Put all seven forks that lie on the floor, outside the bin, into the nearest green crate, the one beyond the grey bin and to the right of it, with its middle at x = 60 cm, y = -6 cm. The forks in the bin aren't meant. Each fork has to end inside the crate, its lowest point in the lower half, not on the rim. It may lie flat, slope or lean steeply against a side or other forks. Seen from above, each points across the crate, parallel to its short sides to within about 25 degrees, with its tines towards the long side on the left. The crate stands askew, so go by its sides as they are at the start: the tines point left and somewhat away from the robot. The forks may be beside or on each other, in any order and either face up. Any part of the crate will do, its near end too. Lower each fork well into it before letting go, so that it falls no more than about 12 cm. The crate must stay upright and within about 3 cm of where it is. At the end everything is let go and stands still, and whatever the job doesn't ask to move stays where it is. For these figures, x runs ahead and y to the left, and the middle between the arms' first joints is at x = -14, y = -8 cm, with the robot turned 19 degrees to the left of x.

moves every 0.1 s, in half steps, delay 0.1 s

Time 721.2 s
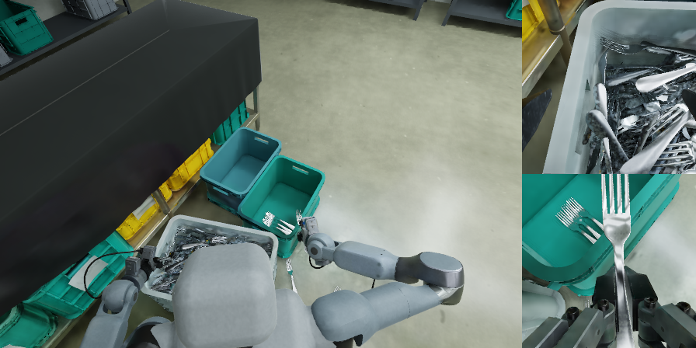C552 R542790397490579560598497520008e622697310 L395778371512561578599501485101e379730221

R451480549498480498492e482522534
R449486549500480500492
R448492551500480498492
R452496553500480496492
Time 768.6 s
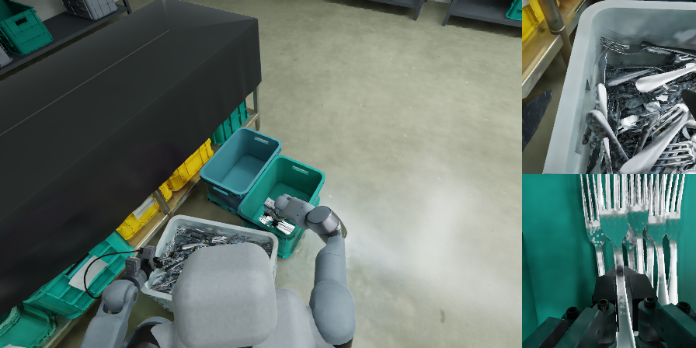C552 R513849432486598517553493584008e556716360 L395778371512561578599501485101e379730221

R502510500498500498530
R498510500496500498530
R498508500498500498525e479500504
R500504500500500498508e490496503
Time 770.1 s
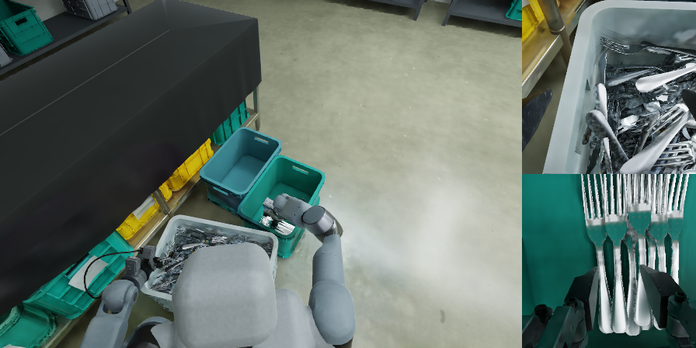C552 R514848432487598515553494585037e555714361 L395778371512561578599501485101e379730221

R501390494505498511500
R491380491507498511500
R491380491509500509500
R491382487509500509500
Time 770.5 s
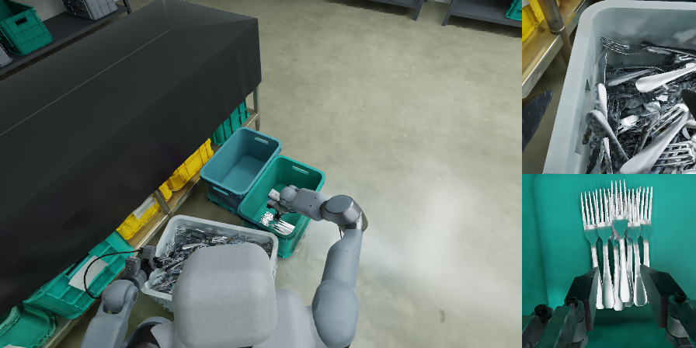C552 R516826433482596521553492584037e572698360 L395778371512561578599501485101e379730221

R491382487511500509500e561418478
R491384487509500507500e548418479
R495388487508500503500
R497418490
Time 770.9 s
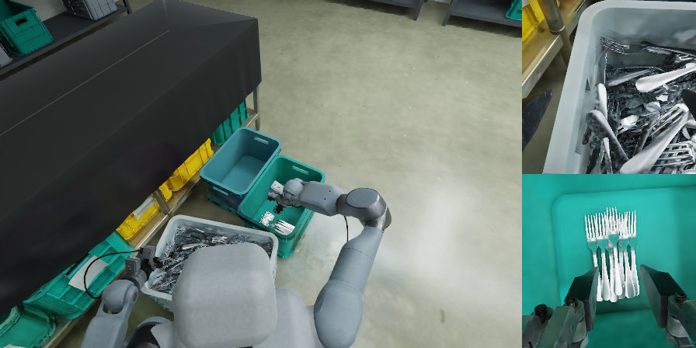C552 R515803432478594528555489583037e584683356 L395778371512561578599501485101e379730221

R495444491504502502500
R497474494e500470498
R497492494e494476501
hold
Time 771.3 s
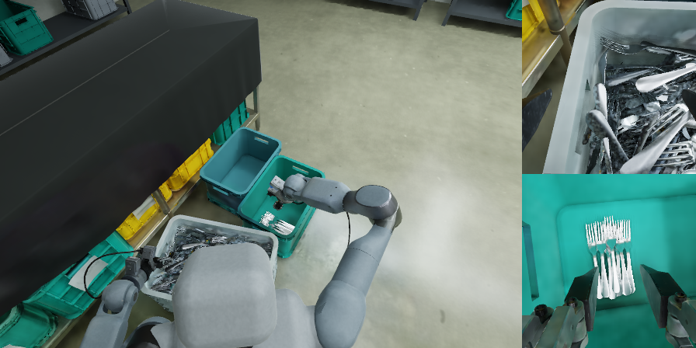C552 R515793431477593530556487582037e587677354 L395778371512561578599501485101e379730221

R498502496
hold
hold
hold
hold
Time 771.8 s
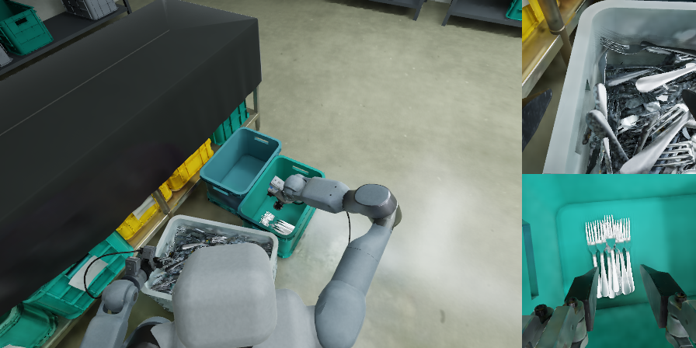C552 R515793430477593530556487582037e587675354 L395778371512561578599501485101e379730221

hold
hold
hold
hold
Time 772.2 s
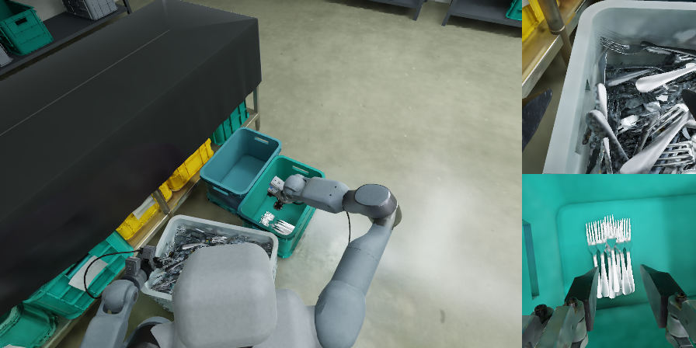C552 R515793430477593530556487582037e587675354 L395778371512561578599501485101e379730221

hold
hold
hold
hold
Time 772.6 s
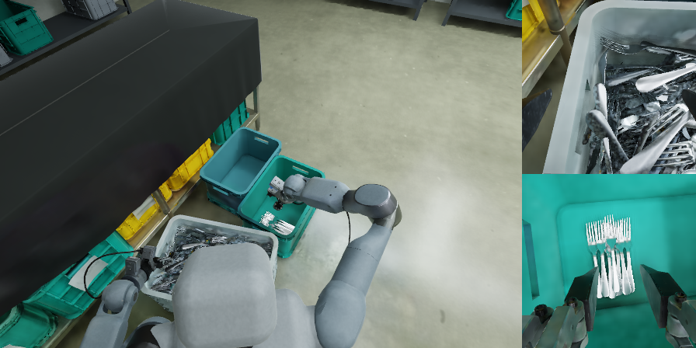C552 R515793430477593530556487582037e587675354 L395778371512561578599501485101e379730221

hold
hold
hold
hold
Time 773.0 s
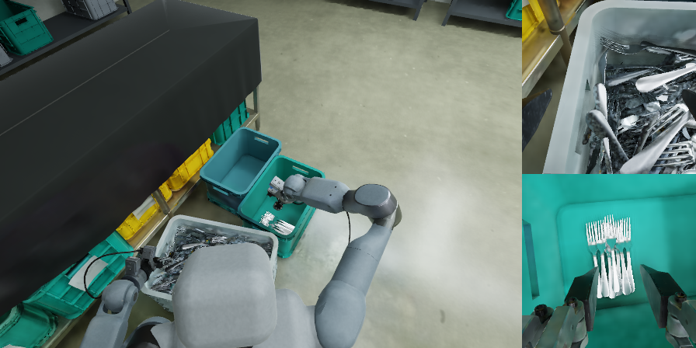C552 R515793430477593530556487582037e587675354 L395778371512561578599501485101e379730221

done
